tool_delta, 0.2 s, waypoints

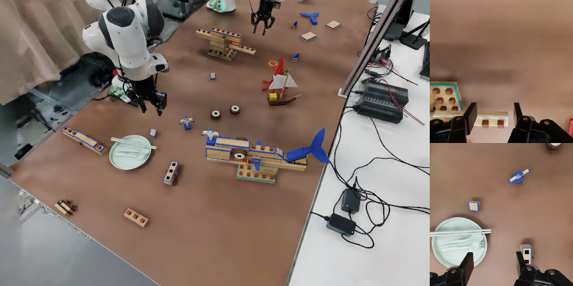R -239 648 597, 0 100 0, 97 0 -26, 59. L 253 767 1324, -18 92 -34, 90 2 -44, 52. Camera 901, -1 82 57, 100 1 0

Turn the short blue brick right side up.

R489513511500500500501 L500500500500500500501
